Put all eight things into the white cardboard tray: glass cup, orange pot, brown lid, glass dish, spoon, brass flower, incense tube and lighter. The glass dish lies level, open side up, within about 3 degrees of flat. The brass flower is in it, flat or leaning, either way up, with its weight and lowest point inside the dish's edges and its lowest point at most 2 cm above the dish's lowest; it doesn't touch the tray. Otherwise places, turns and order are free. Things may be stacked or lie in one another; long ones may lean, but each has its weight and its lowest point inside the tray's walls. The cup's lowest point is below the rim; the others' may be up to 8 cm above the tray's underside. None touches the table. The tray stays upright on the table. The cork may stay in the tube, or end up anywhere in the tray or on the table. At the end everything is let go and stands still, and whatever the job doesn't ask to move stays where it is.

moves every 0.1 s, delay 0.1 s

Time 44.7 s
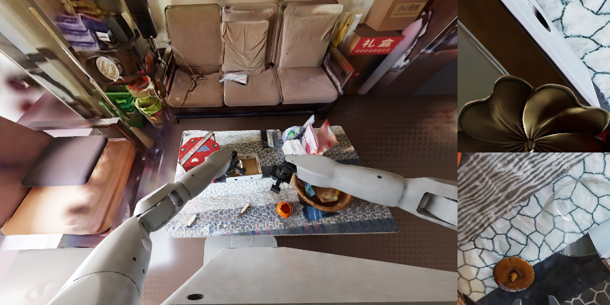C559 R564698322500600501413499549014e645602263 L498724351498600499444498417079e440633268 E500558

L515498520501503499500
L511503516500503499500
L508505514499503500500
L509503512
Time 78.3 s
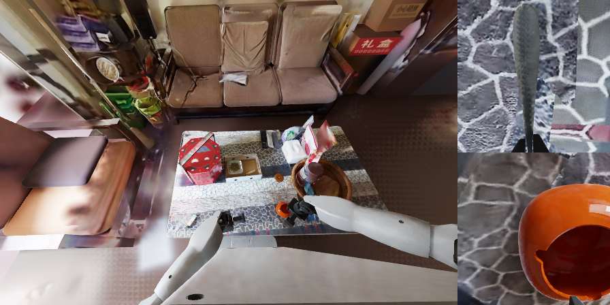C559 R588729287501600501428500569036e656607236 L497737272517599500519496402004e438649185 E500558

L514470542
L514477545502501500500e518508530
L515483539500501499500e523508527
L520489534
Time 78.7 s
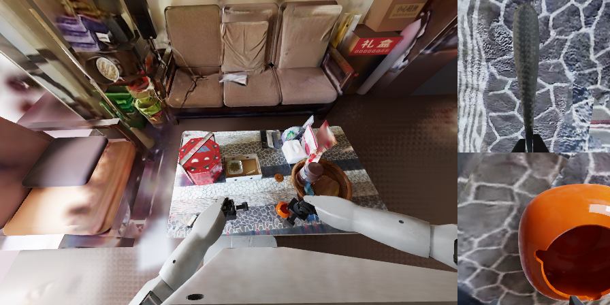C559 R588729287501600501428500569036e656607236 L500728286516599499518496402004e439651194 E500558

L519492535499501499500
L517492539
L517492540500501500500
L518494538e528502533
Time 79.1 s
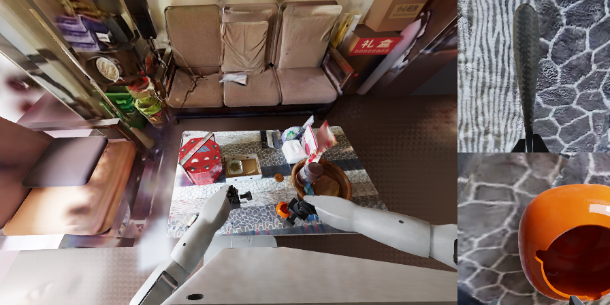C559 R588729287501600501428500569036e656607236 L506726299517598496517493402004e447653206 E500558

L519495537499501499500e530501532
L516495523
L513495524
L513497530499501500500
